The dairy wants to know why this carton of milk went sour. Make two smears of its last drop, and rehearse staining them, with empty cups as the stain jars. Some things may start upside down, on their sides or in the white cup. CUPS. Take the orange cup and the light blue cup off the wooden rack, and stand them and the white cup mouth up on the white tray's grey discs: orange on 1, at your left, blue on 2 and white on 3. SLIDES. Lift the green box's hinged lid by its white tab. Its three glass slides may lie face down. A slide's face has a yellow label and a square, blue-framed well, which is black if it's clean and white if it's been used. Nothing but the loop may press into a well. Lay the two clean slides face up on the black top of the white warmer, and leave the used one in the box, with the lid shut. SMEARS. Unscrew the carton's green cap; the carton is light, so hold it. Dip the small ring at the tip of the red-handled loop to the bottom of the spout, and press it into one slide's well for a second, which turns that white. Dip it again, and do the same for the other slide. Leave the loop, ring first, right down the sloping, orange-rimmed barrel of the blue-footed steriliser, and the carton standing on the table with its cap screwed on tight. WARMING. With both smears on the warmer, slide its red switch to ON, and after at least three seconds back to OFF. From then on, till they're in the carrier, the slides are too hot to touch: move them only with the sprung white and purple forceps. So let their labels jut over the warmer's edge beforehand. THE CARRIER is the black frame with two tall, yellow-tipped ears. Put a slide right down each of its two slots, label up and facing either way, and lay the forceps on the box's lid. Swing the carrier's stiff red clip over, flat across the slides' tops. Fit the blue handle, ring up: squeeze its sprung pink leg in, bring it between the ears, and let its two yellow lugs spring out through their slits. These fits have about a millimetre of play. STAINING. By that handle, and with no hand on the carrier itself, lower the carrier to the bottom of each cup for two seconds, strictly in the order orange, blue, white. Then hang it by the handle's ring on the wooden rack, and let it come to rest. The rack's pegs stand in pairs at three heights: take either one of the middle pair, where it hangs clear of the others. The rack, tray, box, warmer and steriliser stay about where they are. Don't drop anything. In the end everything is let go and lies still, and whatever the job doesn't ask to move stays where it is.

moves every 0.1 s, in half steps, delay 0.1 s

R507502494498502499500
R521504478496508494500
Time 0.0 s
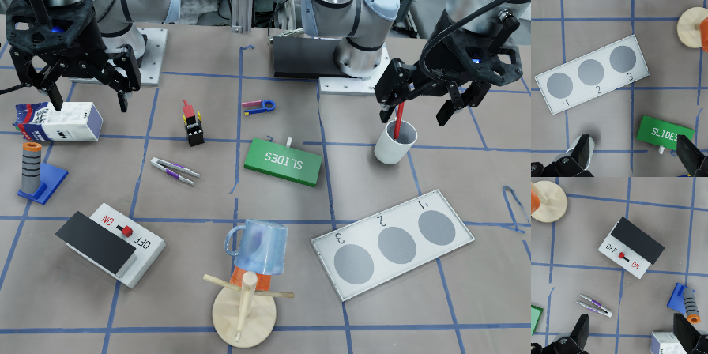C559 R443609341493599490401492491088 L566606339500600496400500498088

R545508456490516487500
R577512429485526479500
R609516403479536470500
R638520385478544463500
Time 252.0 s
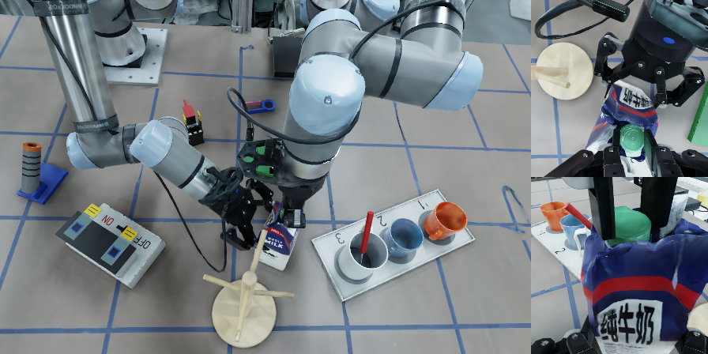C559 R520673317575559470463501407075 L522647318500600499497501600027

L502502501500432500490
L502502501500432500490
L502502501500430500490
L501502503500430500490
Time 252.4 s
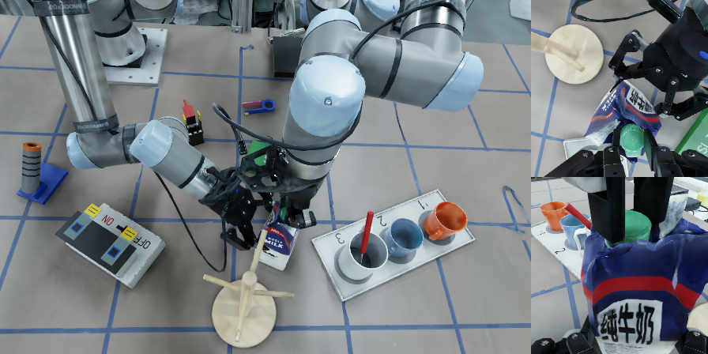C559 R520673317575559470463501407075 L522647318500600500469500595027

L501502503500430500490
L501502503500430500490
L501502503500430500490
L501502503500430500490
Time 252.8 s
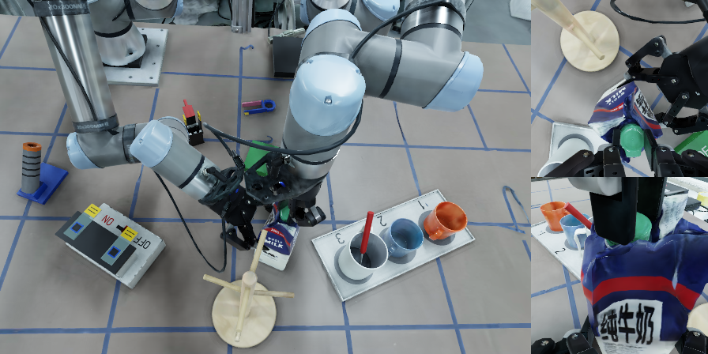C559 R520673317575559470463501407075 L522647318500600499440500580027

L501502503503432499490
L501500503503442499490
L501500503503452499490
L501496503503468499490
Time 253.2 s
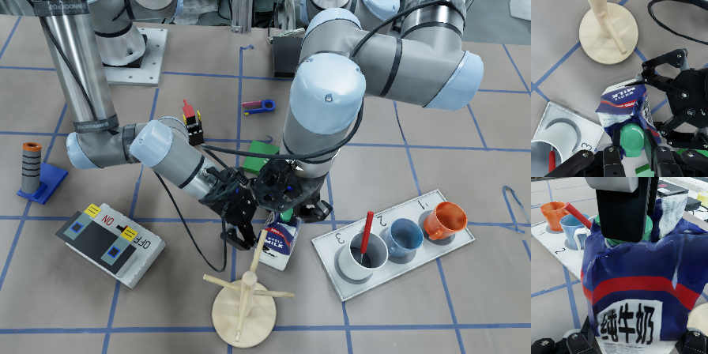C559 R520673317575559470463501407075 L522646317500600499422500563027

L501492503501480498490
L501484503500490500490
L499476502
L499464502
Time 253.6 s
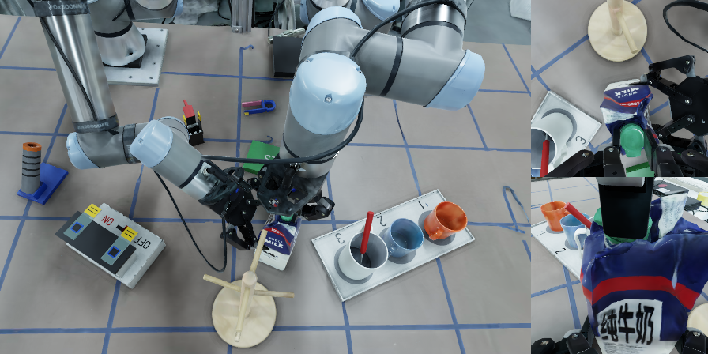C559 R520673317575559470463501407075 L522646318500600500416500554027

L499454502
L500460500
L501468503
L502476505
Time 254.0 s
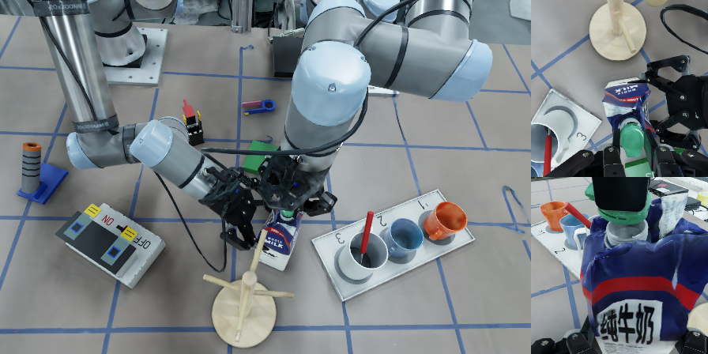C559 R520673317575559470463501407075 L522642318500600500416500554027

L504482506
L505484509
L505488509
L507490509
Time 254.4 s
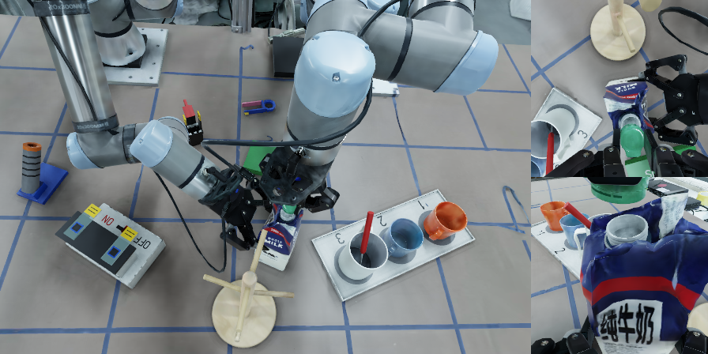C559 R520673317575559470463501407075 L523640319500600500416500554027

L505492509
L505492509
L505492509
L503492508
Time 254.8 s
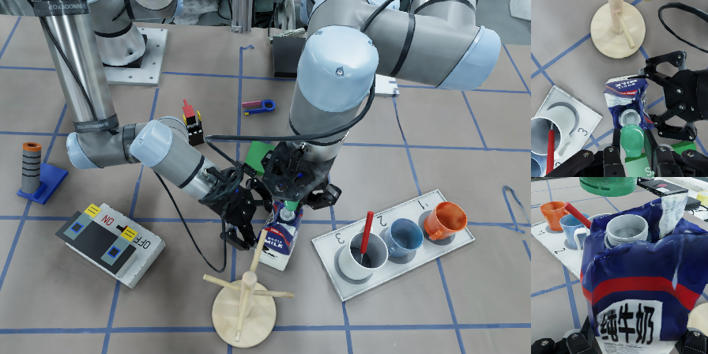C559 R520673317575559470463501407075 L523639320500600500416500554027

L504492506
L504494506
L504494506
L504494506
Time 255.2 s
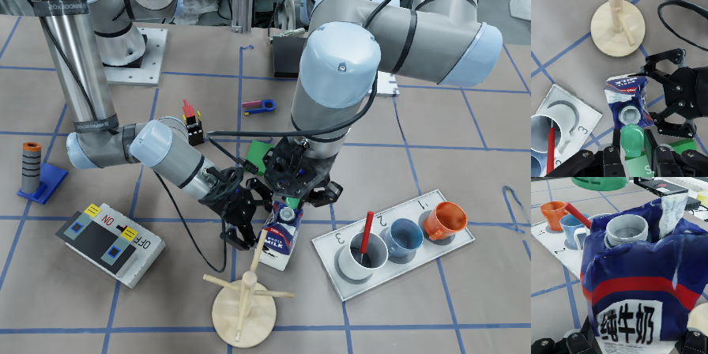C559 R520673317575559470463501407075 L524639321500600500416500554027

L504492506
L504492506
L504492506
L504494506
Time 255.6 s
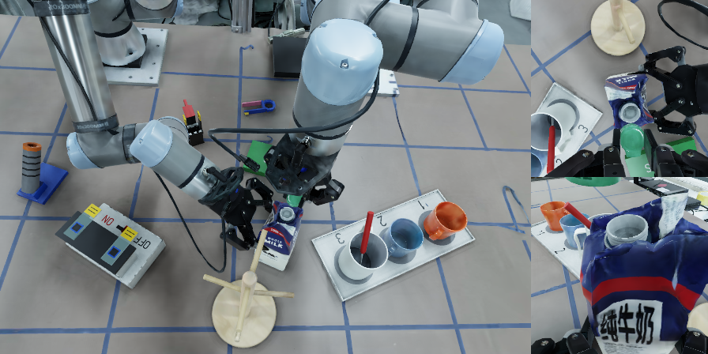C559 R520673317575559470463501407075 L524638321500600500416500554027

L502494505
L501496503
L501496503
hold
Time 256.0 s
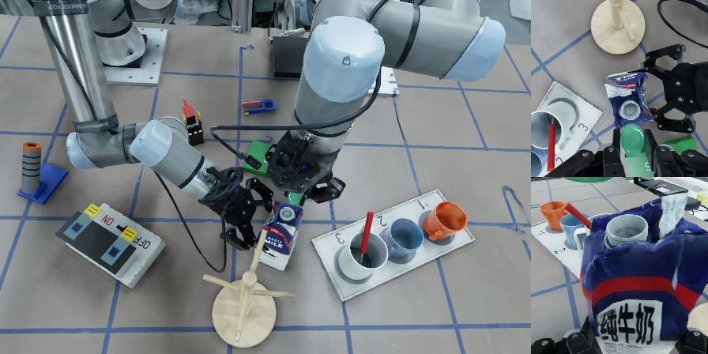C559 R520673317575559470463501407075 L525638322500600500416500554027

hold
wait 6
R500498500500500500514
R500498500500500500513
R500498500500500500513
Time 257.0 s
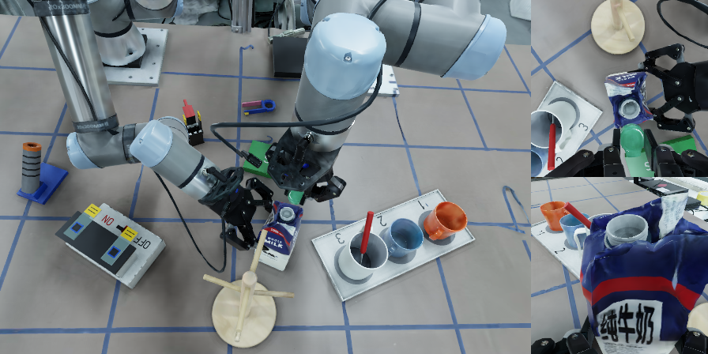C559 R519673317575559470463501407075 L525637322500600500416500554027

R500498500500500500513
R492492503500500500513
R483482506
R477478508
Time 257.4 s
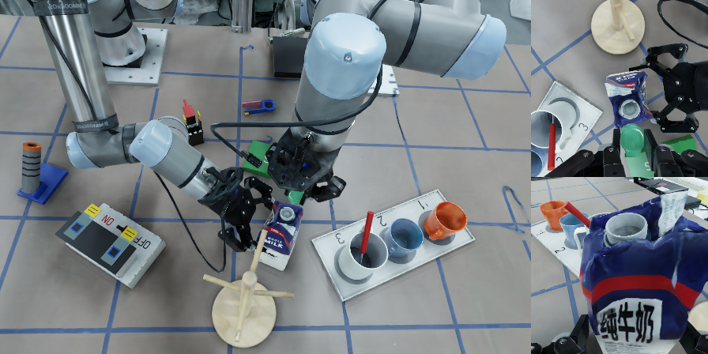C559 R519673318575560470462501407088 L525637322500600500416500554027

R471474512
R469472514
R466470515
R464470514
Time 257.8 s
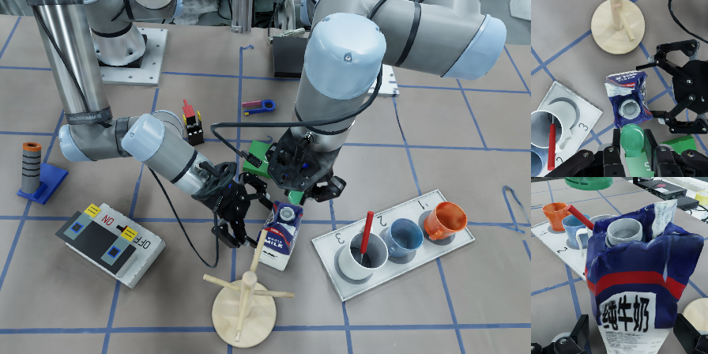C559 R516670319575560470462501407088 L525637322500600500416500554027

R471474512
R471474512
R470474512
R475478509
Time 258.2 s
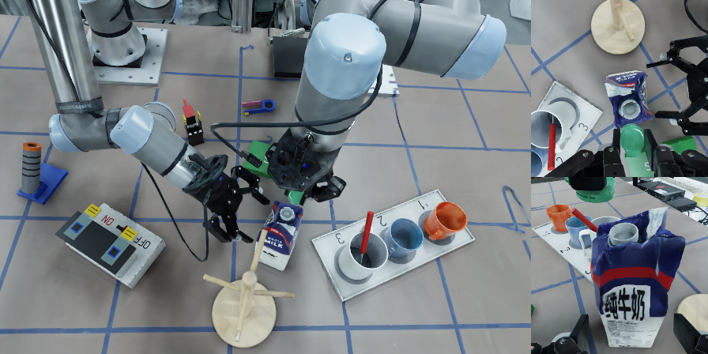C559 R511667321575560470462501407088 L525638322500600500416500554027

R482482508
R490488505
R495492502
R497496501
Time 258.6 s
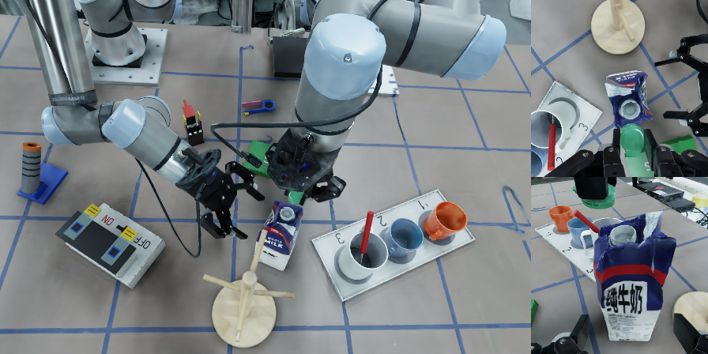C559 R509665321575560470462501407088 L525638322500600500416500554027

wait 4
L532490495
L613468487
L722438487
L708442492
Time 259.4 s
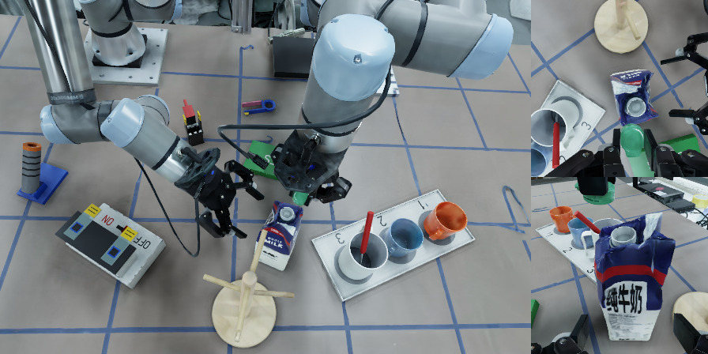C559 R509665321575559470463501407088 L530636321500600500416500554027

L781424508
L717442512
L762430535
L698446533
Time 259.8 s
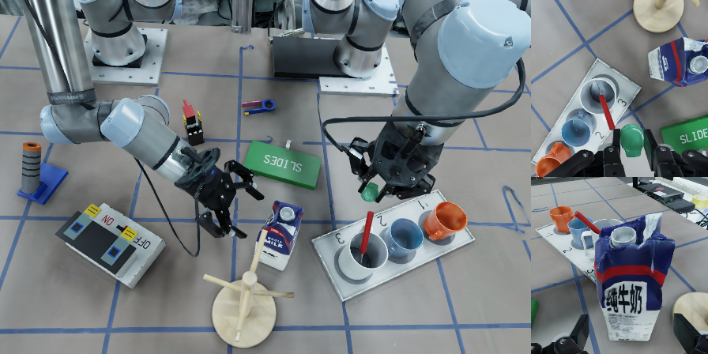C559 R509665321575559470463501407088 L562627321500600500416500554027

L715442550
L682450550
L636462541
L587476530
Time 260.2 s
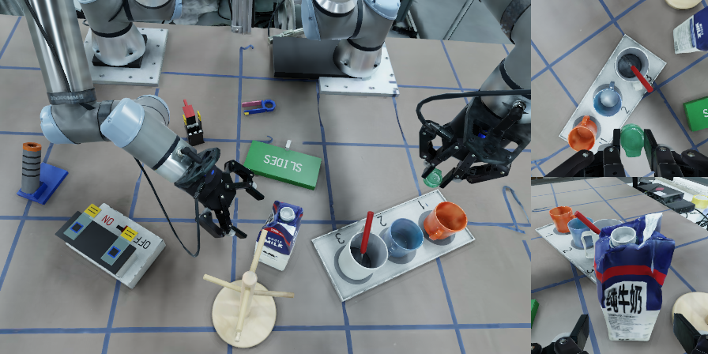C559 R509665321575559470463501407088 L584622325500600500416500554027

L547486518
L522494511
L510498506
L505500504
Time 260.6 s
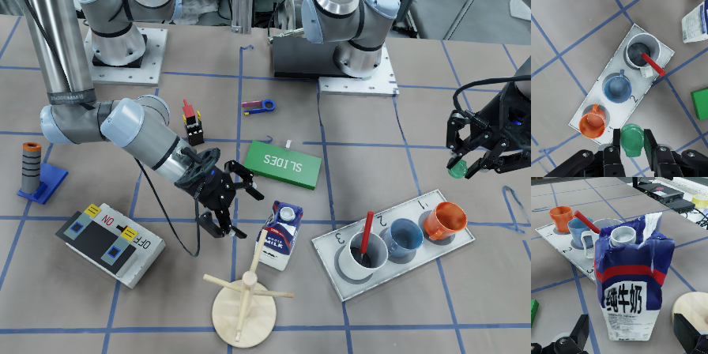C559 R509665321575559470463501407088 L592619328500600500416500554027

hold
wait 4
R508466518507504498500
R521394562521514495500
R531328611533522492500
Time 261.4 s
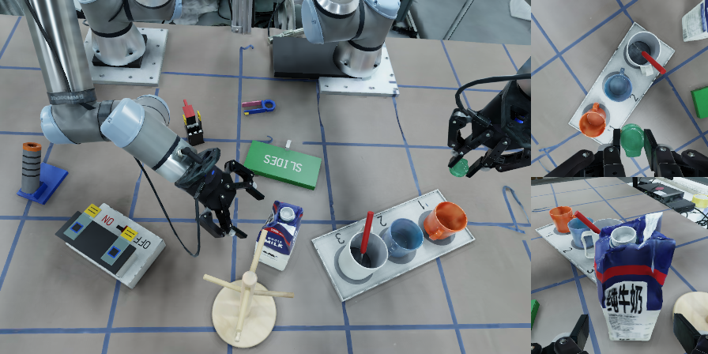C559 R509664322575560471462502407088 L593619328500600500416500554027

R531316628537526493500
R524354608530520495500
R513404576520514497500
R506448543512508498500
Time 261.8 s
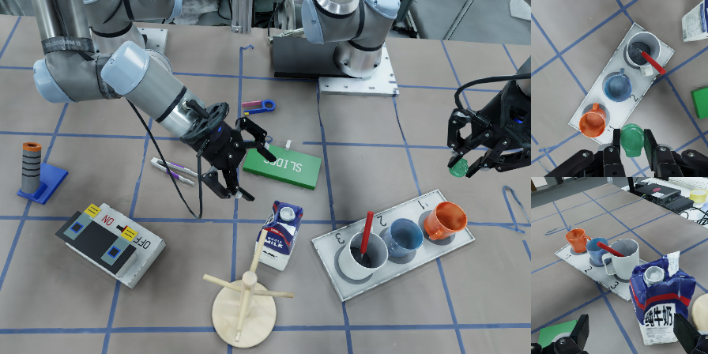C559 R513643336574562472454516413088 L593619328500600500416500554027

R502476522505504498500
R500488511
R500494506
R500498504
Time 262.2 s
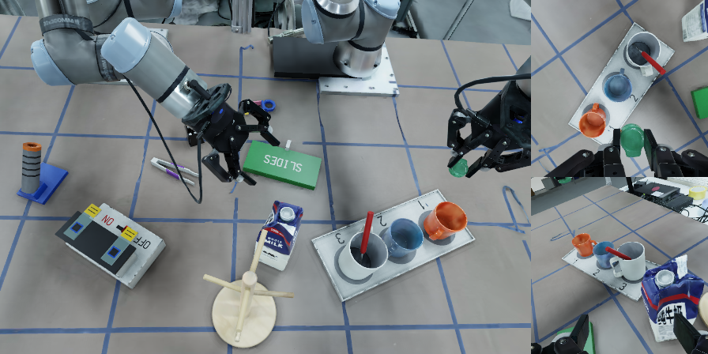C559 R513640338574562472452518414088 L593619328500600500416500554027

hold
hold
hold
R504500495504502501500
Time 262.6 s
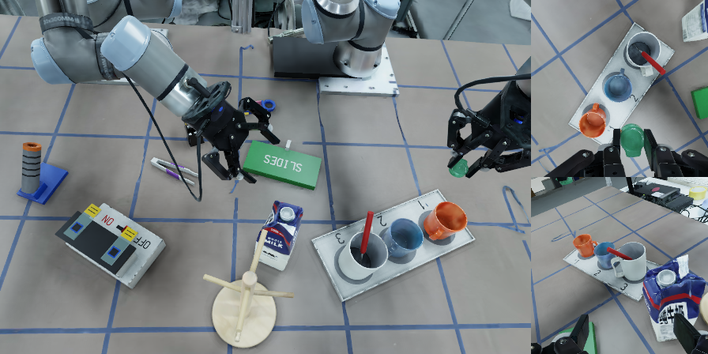C559 R513639339574561472452519414088 L593619328500600500416500554027

R512498485513506501500
R528494472528514500500
R544490459543522500500
R560484451558532501500
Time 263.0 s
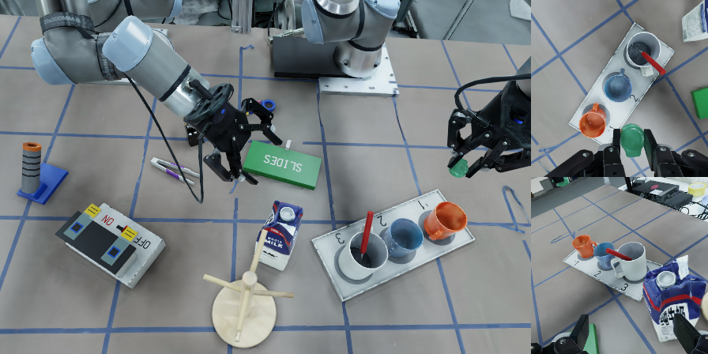C559 R515639337573563473450523416088 L593619328500600500416500554027

R574478448569540504500
R584472451577546507500
R590468458581548508500
R588464468577550511500
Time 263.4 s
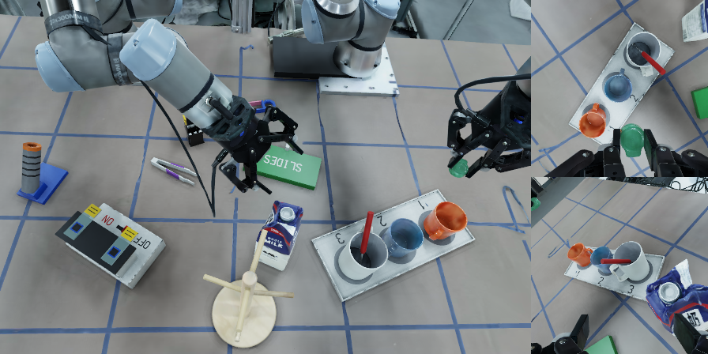C559 R523637332569570481438543434088 L593619328500600500416500554027

R582464478571546511500
R570468487558540512500
R552476495543532511500
R533484498528520507500
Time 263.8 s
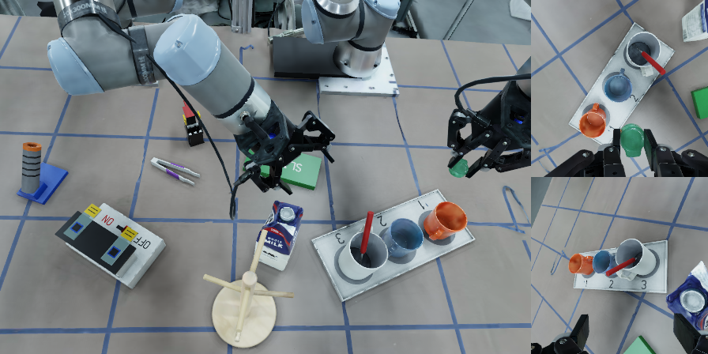C559 R534632328563577491425556464088 L593619328500600500416500554027

R520492499516512504500
R509496499507506503500
R505500498
hold
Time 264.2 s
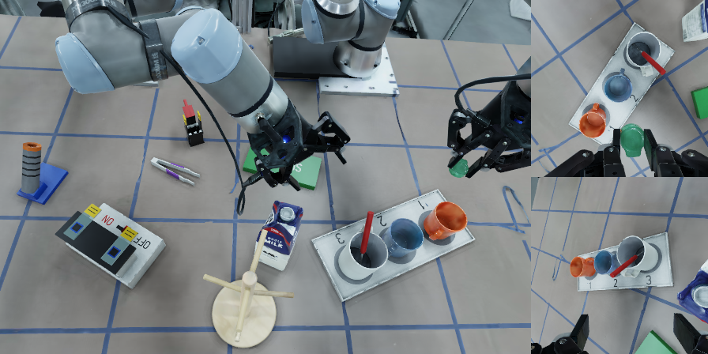C559 R536631328561579493423557472088 L593619328500600500416500554027

R505504493506502502500
R517512485514508503500
R536524473523516507500
R557538460536526512500
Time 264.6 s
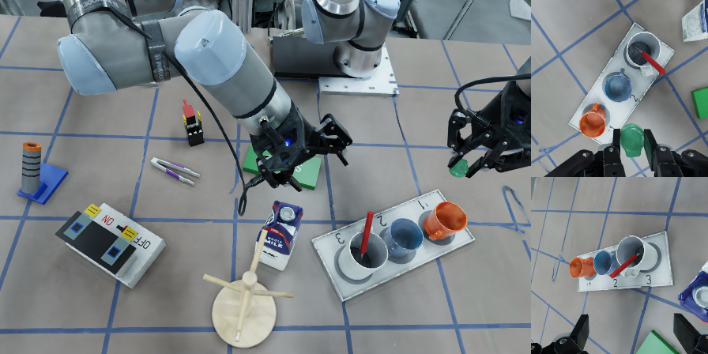C559 R537631328560580494422557474088 L593619328500600500416500554027

R577554453547534518500
R593570451555542524500
R603584457560546528500
R606594467560550532500
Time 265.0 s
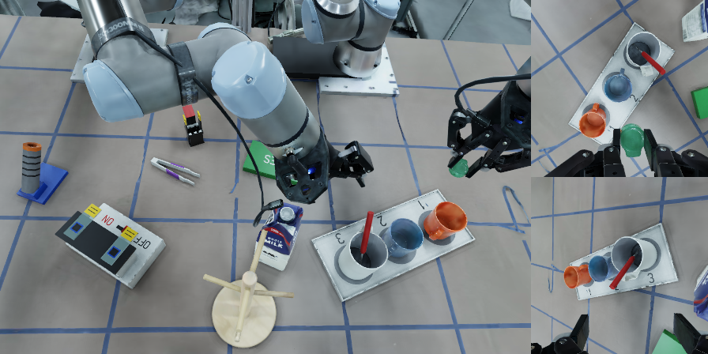C559 R545637322554584501416554495088 L593619328500600500416500554027

R601598480560550534500
R589594492553546534500
R573584501544540530500
R554564506532530523500
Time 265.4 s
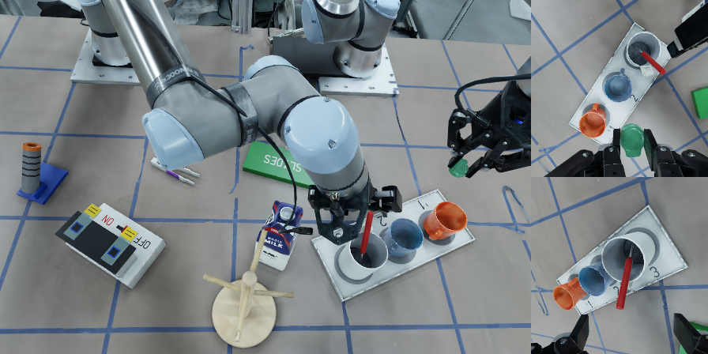C559 R558648319544589512412540524088 L593619328500600500416500554027

R535544505519520516500
R520526504512512509500
R510514502507506505500
R504508501
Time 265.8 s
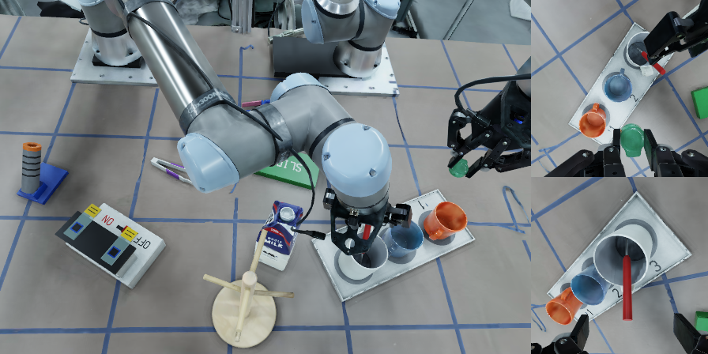C559 R563654320538591518412530537088 L593619328500600500416500554027

hold
hold
hold
hold
